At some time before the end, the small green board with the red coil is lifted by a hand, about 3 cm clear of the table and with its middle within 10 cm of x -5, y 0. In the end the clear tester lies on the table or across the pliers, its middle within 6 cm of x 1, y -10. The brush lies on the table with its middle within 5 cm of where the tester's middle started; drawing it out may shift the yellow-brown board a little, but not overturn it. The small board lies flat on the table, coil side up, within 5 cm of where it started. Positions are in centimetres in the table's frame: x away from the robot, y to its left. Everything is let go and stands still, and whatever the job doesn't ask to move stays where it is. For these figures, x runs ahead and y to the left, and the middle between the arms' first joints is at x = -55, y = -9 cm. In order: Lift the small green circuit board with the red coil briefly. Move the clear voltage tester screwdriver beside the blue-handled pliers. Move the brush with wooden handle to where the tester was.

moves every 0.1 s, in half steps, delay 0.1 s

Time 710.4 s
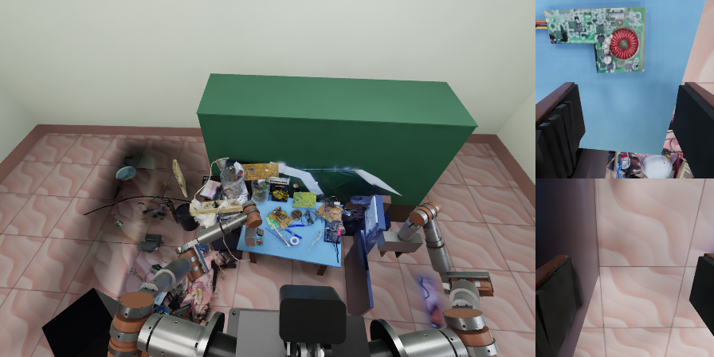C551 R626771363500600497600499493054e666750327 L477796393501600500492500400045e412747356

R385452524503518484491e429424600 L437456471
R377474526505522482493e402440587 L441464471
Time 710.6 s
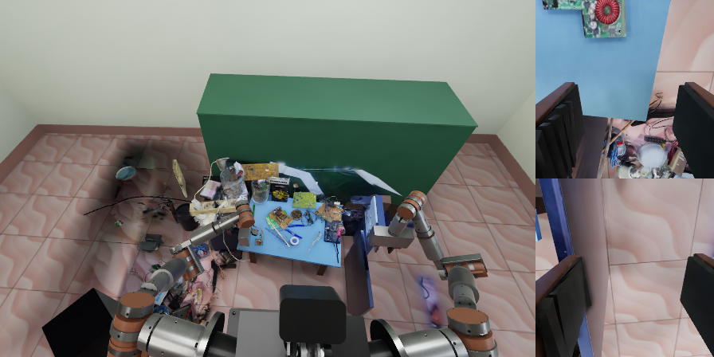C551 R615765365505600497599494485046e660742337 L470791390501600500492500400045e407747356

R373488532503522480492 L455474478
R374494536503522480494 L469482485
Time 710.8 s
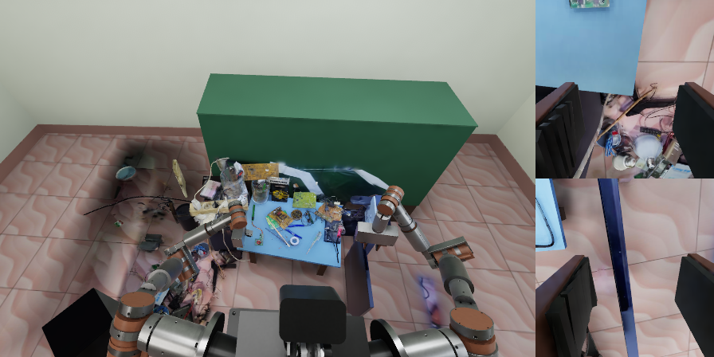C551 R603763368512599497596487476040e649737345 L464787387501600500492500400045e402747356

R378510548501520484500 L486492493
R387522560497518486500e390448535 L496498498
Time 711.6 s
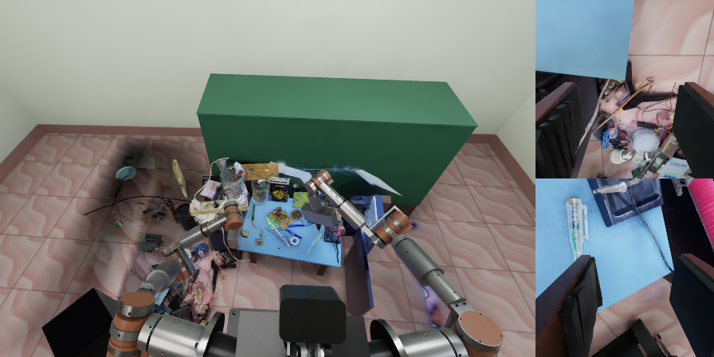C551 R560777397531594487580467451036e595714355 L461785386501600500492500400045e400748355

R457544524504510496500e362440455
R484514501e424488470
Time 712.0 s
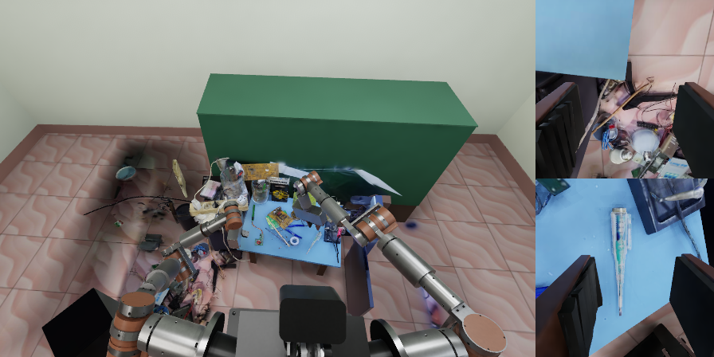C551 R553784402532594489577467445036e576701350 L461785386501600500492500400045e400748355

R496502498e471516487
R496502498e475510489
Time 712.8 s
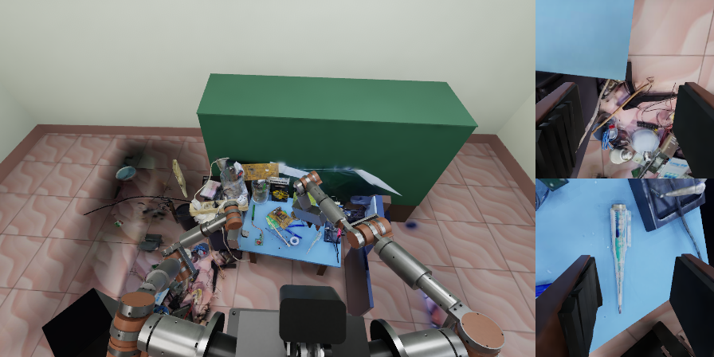C551 R553784402532594487577466445036e574703349 L461785386501600500492500400045e400748355

hold
hold
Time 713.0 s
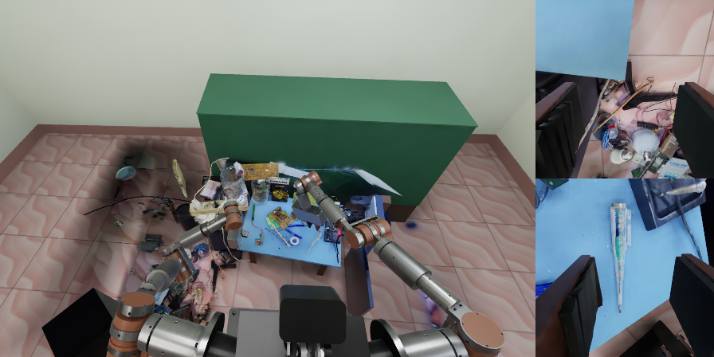C551 R553784402532594487577466445036e574704349 L461785386501600500492500400045e400748355

hold
hold
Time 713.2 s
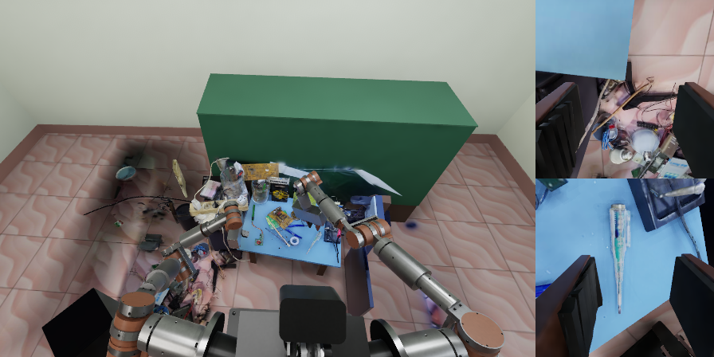C551 R553784402532594487577466445036e573704349 L461785386501600500492500400045e400748355

hold
hold
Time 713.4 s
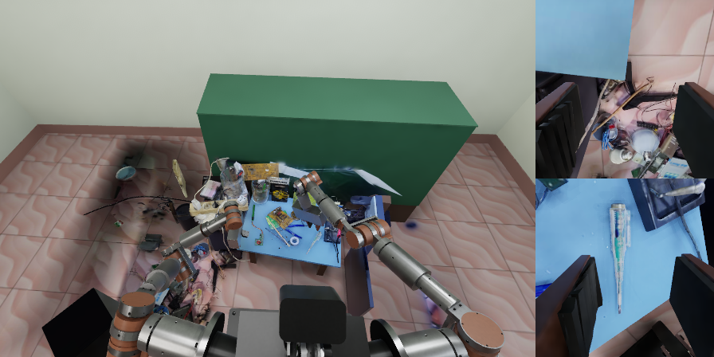C551 R553784402532594487577466445036e573704349 L461785386501600500492500400045e400748355

R502512492504500504500
R503524484508500508500
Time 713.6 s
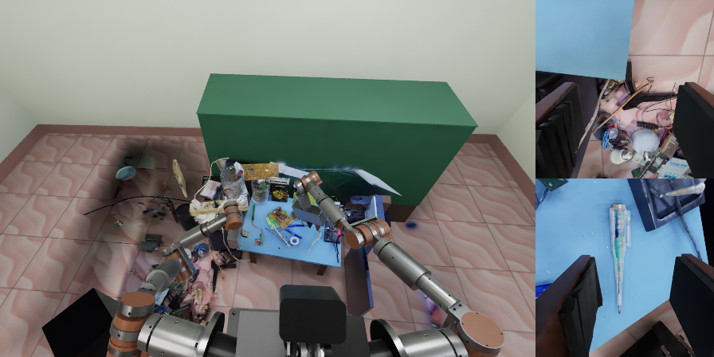C551 R552784402532594487577467445036e574706349 L461785386501600500492500400045e400748355

R511540477517498513500e564698459
R508558464519498517500e566678447
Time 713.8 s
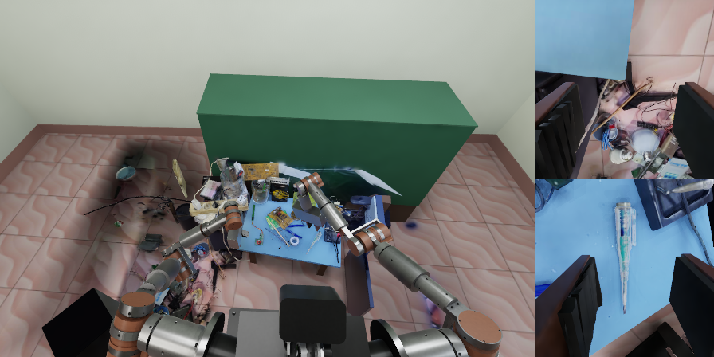C551 R552786401528596491578472444036e578720346 L461785386501600500492500400045e400748355

R508560462517500515500
R508552468515500513500
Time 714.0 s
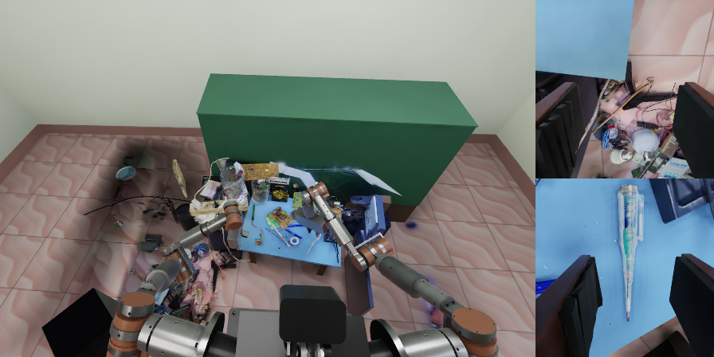C551 R553792397522597498580481443036e585737341 L461785386501600500492500400045e400748355

R507538476513500511500
R507530482508500510500
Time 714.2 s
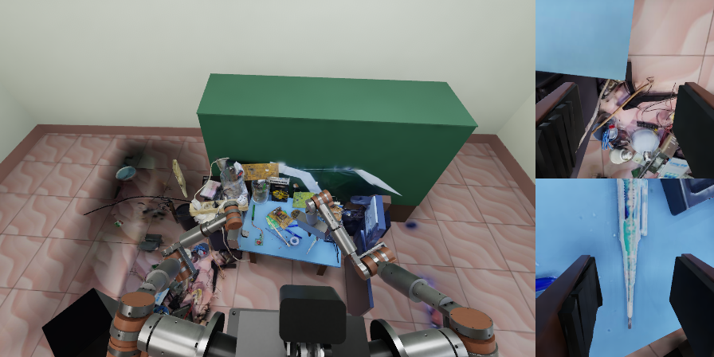C551 R553796395517598504581488442036e589746336 L461785386501600500492500400045e400748355

R506516490e524522491
R504506496e514504503
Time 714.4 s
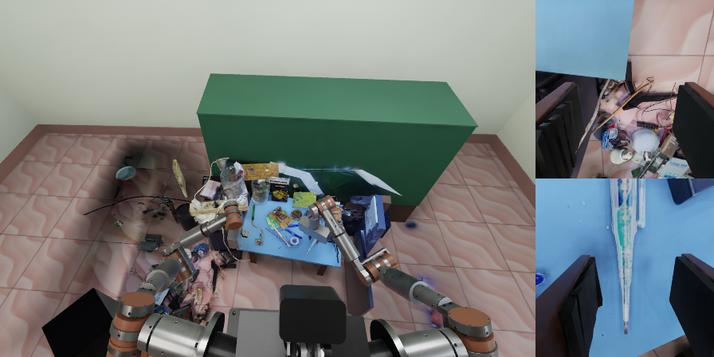C551 R554799392514599506581491442036e592751334 L461785386501600500492500400045e400748355

hold
hold
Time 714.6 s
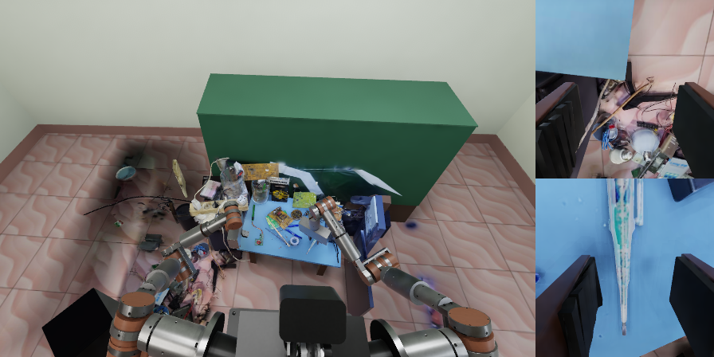C551 R554799392514599506581492442036e593751334 L461785386501600500492500400045e400748355

hold
R498514506
R496528510
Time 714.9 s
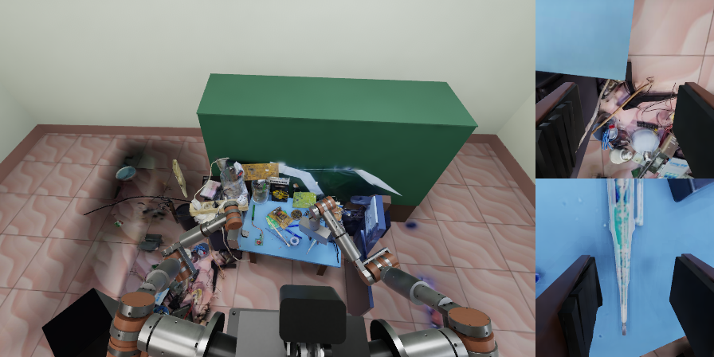C551 R554799393514599506581492442036e593751334 L461785386501600500492500400045e400748355

R498532508502500500500
R500532506
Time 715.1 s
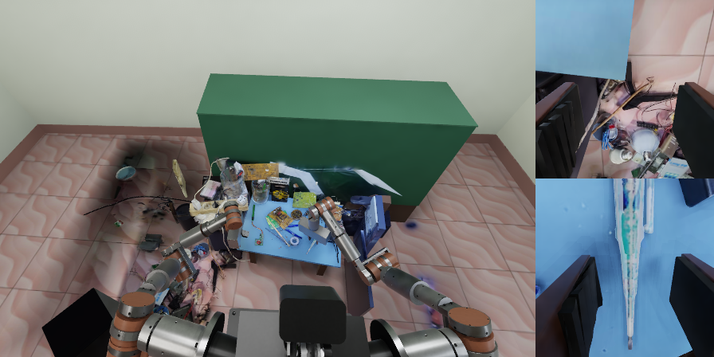C551 R554802394514599507581492442036e593751334 L461785386501600500492500400045e400748355

R502524502
R502516500
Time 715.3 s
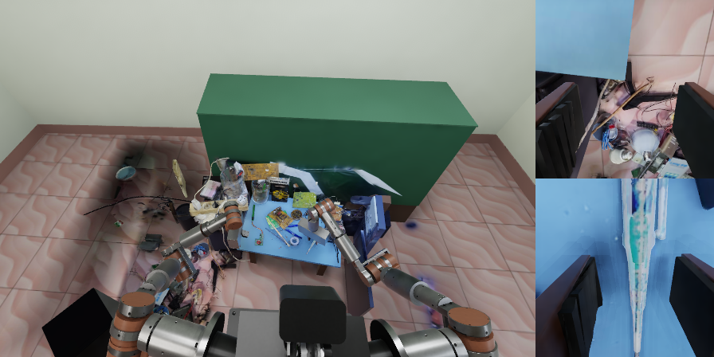C551 R554805395514599507581493442036e593752333 L461785386501600500492500400045e400748355

R502508500e510498508
Re510496508
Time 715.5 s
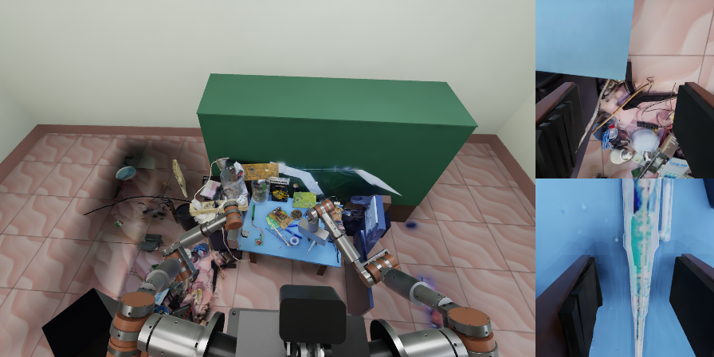C551 R554807394514599507581493442036e593752333 L461785386501600500492500400045e400748355

hold
hold
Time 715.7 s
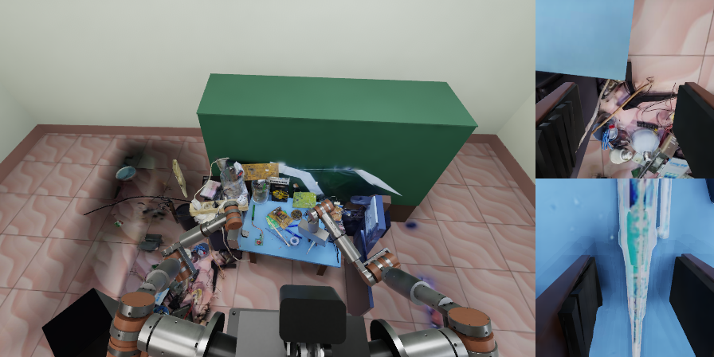C551 R554807394514599507581492442036e594752333 L461785386501600500492500400045e400748355

hold
R500502500
R500504500
R500506500
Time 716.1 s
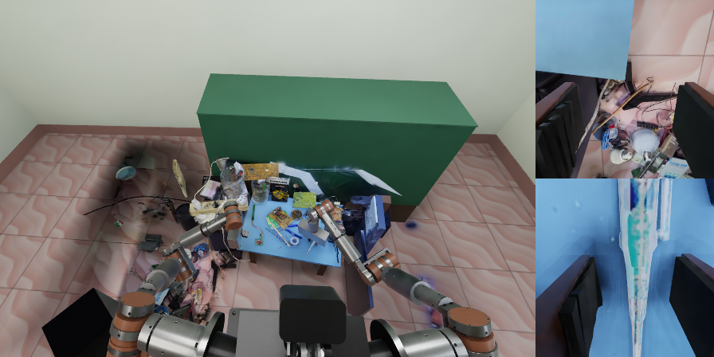C551 R554807394514599507581492442036e594752333 L461785386501600500492500400044e400748355

R502506500
R502504500
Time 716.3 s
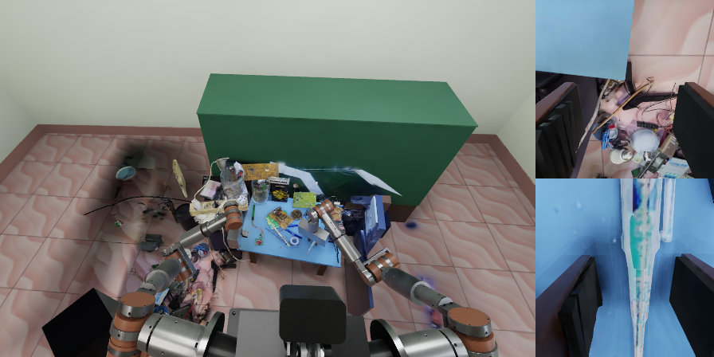C551 R554808395514599507581493442036e595752333 L461785386501600500492500400044e400748355

R500504500
R500506500
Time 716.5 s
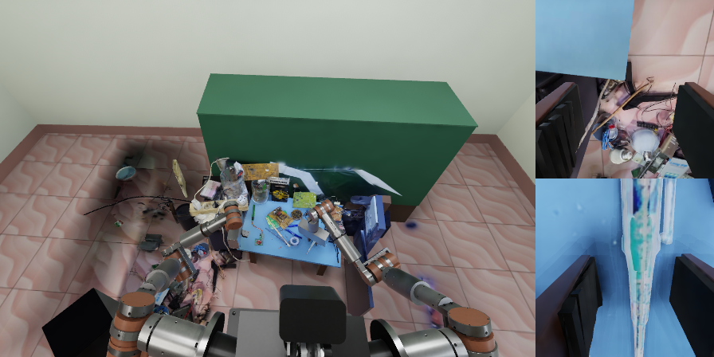C551 R554808395514599507581493442036e595752333 L461785386501600500492500400044e400748355

R500506500e510496508
R500500500
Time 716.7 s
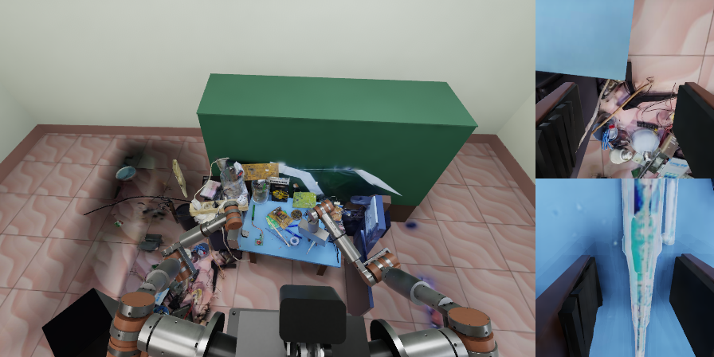C551 R554808395514599507581493441036e595752334 L461785386501600500492500400044e400748355

R500500500
hold
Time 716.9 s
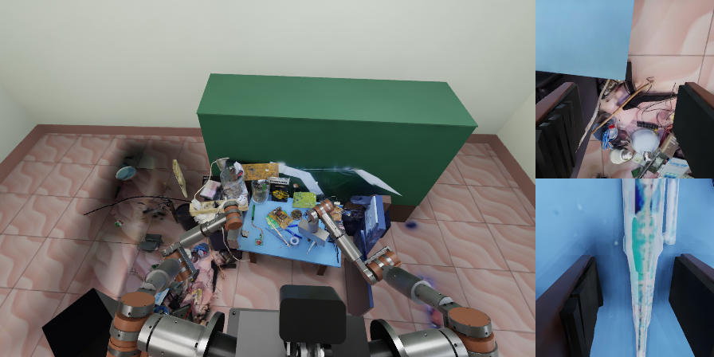C551 R554808395514599507581493441035e596752334 L461785386501600500492500400044e400748355

R500500498
R500498498
hold
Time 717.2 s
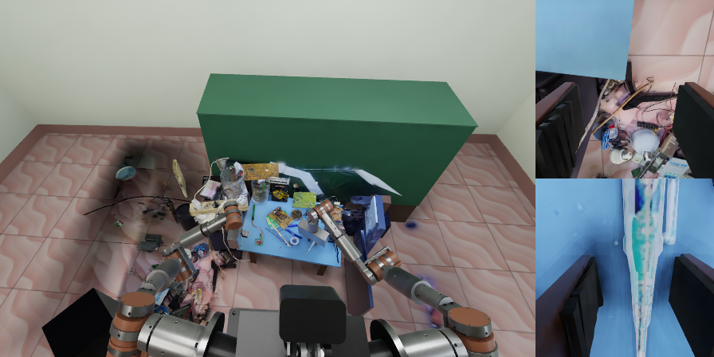C551 R554808395514599508581493441035e596752334 L461785386501600500492500400044e400748355

R500500500500500500495
R500500500500500500495
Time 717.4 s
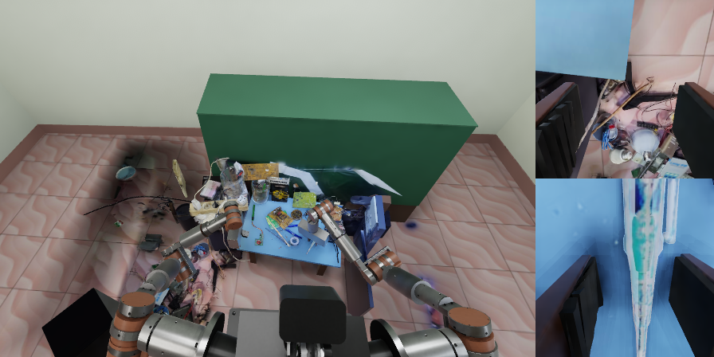C551 R554808395514599508581493441034e596752334 L461785386501600500492500400044e400748355

R500500500500500500490
R500500500500500500490
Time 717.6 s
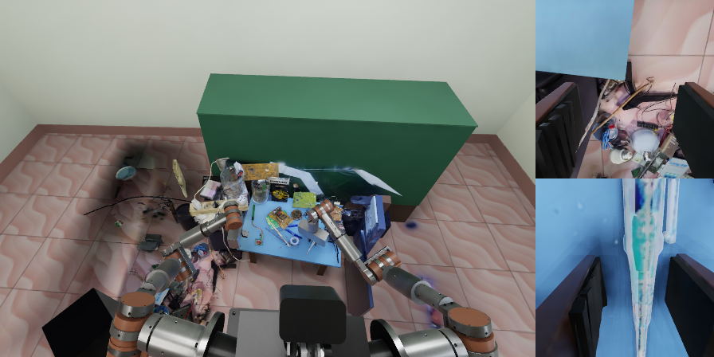C551 R554808395514599508581493441028e596752334 L461785386501600500492500400044e400748355

R500500500500500500490
R500500500500500500490
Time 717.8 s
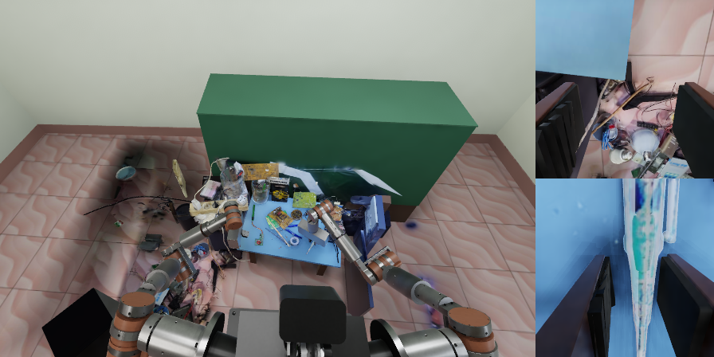C551 R554808395514599508581493441021e596752334 L461785386501600500492500400044e400748355

R502500500500500500490
R500500500500500500492
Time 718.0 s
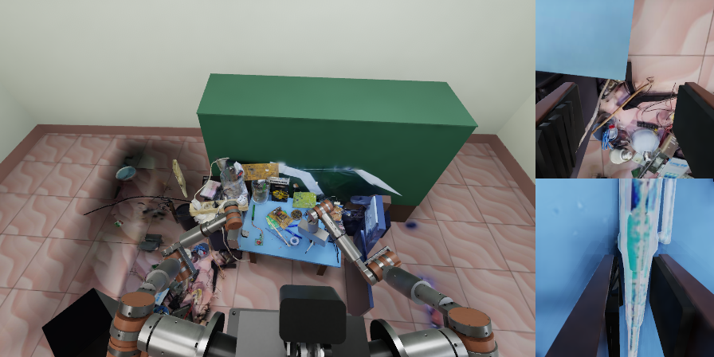C551 R554808395514599508581493441013e596752334 L461785386501600500492500400044e400748355

R500500500500500500494
R500500500500500500495
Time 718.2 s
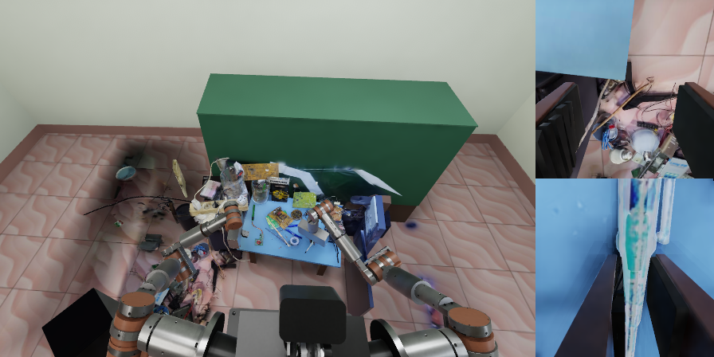C551 R554808395514599508581493441012e596752334 L461785386501600500492500400044e400748355

R500500500500500500495
R500500500500500500505
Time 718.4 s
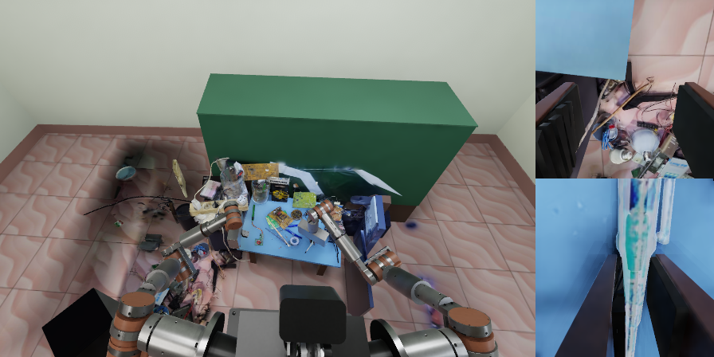C551 R554808395514599508581493441012e596752334 L461785386501600500492500400044e400748355

hold
R500498500
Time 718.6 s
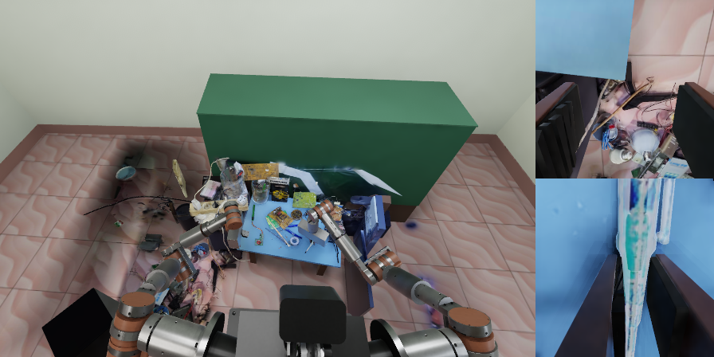C551 R554808395514599508581493441012e596752334 L461785386501600500492500400044e400748355

R500496500
R496484500
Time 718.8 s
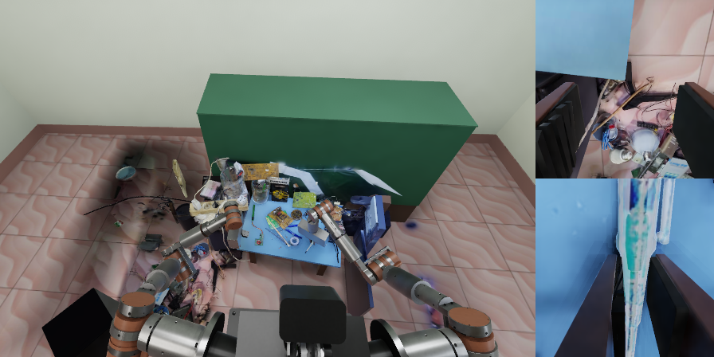C551 R554808395514599508581493441012e596752334 L461785386501600500492500400044e400748355

R494472500
R490462502
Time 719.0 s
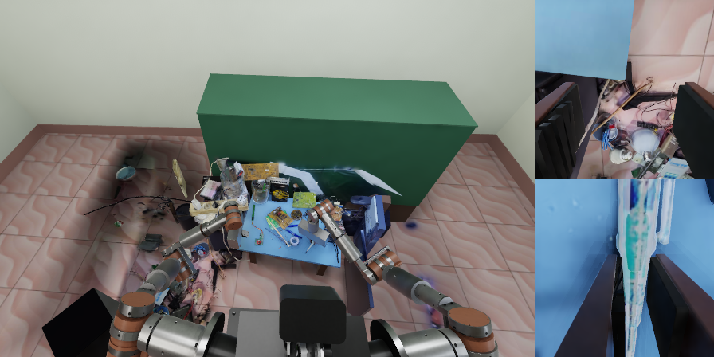C551 R554807394515599507581492441012e596751335 L461785386501600500492500400044e400748355

R488458501
R492474500
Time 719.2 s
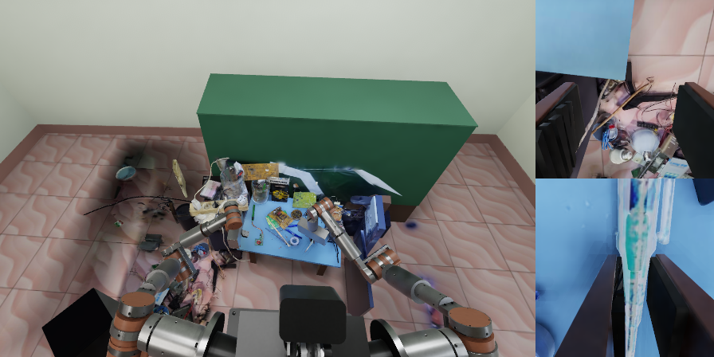C551 R553803394515599507581492442012e595750336 L461785386501600500492500400044e400748355

R498492502
hold
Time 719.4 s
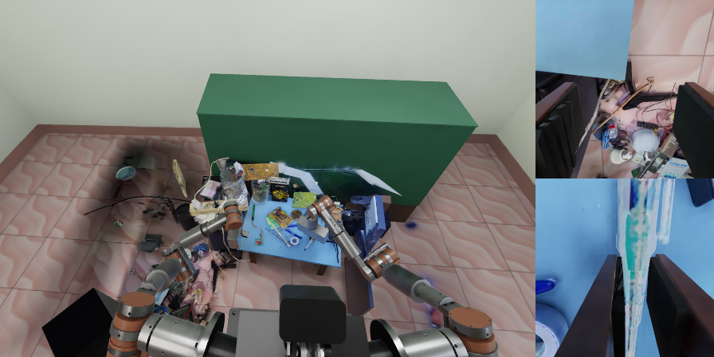C551 R552800395514599508581493442012e594749336 L461785386501600500492500400044e400748355

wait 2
R488492511502504502500
R477484523506508504500
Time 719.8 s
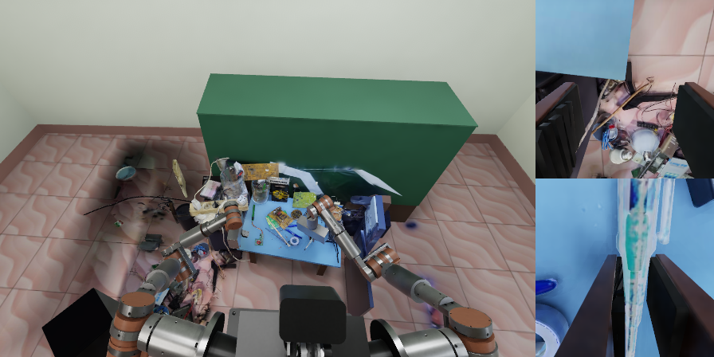C551 R552800395514599507580493441012e594748337 L461785386501600500492500400044e400748355

R458476538510512508500
R446472549512516509500
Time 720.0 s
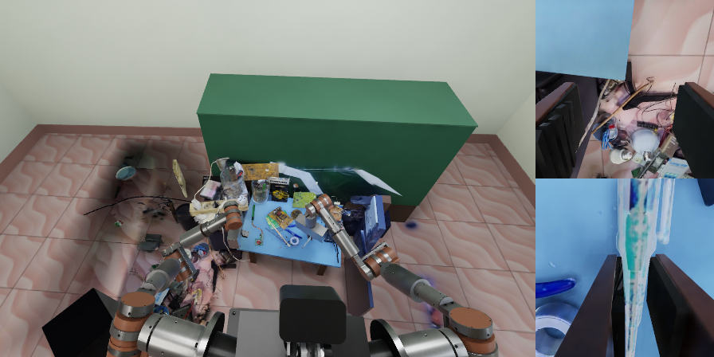C551 R549798398513599510578496438012e591746337 L461785386501600500492500400044e400748355

R437488557514520509500
R431506563516520509500
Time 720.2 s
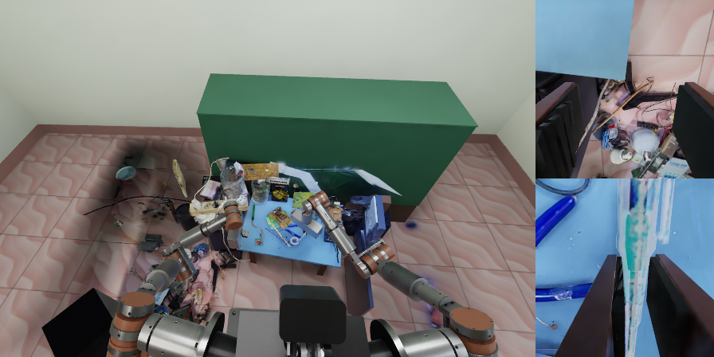C551 R543796404510598514574502432012e587742338 L461785386501600500492500400044e400748355

R444522547510514508500e471454515
R461530530506510506500e483464513
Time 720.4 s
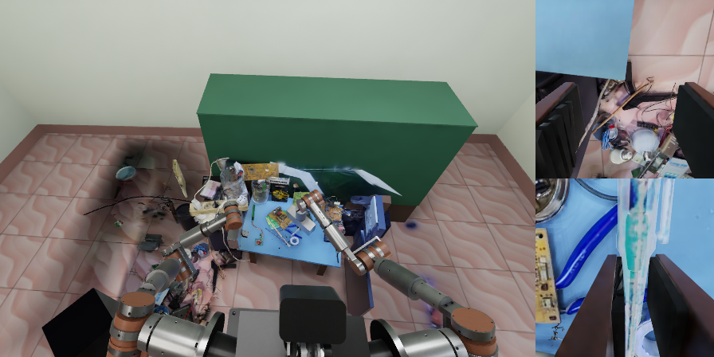C551 R536798410508598519569508428012e582737339 L461785386501600500492500400044e400748355

R485532517504504502500
R496532502
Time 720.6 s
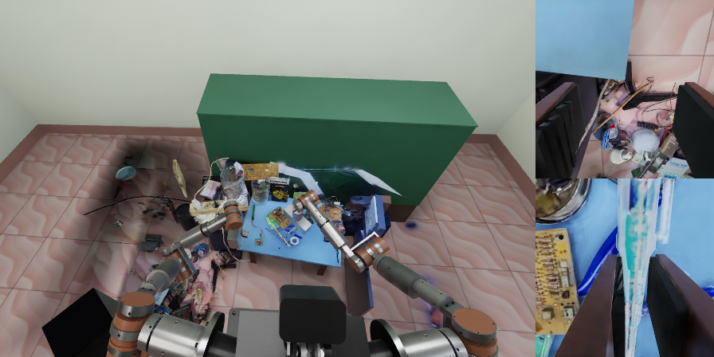C551 R533802413507598521566511426012e581734341 L461785386501600500492500400044e400748355

R500524498
R500514498
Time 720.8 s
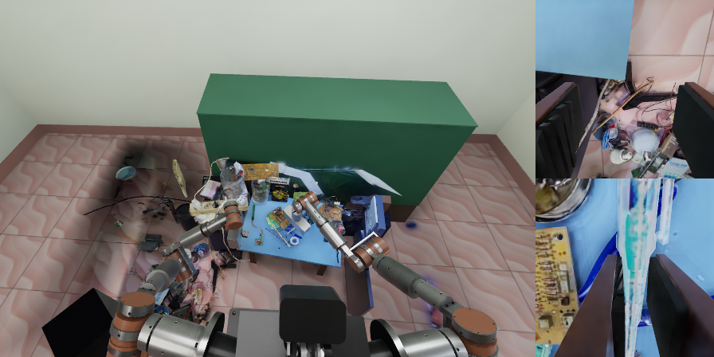C551 R533804413507597521566512426012e580734341 L461785386501600500492500400044e400748355

R500506500500500500514
R500502500500500500512
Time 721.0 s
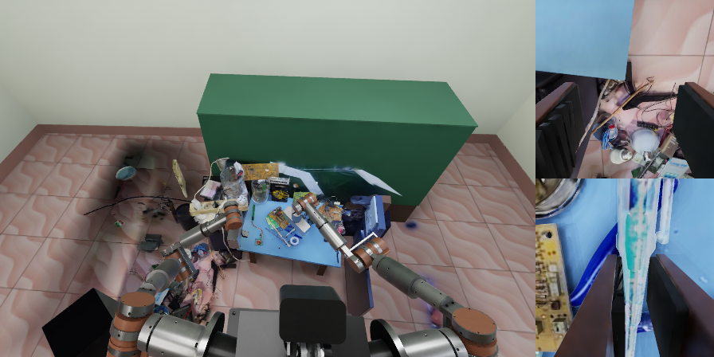C551 R533806413507598521566511426016e580734340 L461785386501600500492500400044e400748355

hold
Re506496506
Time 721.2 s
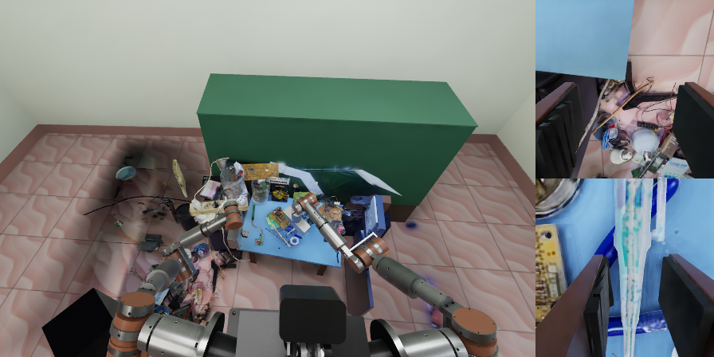C551 R533806413507597521566511426024e580734340 L461785386501600500492500400044e400748355

Re508496506
hold
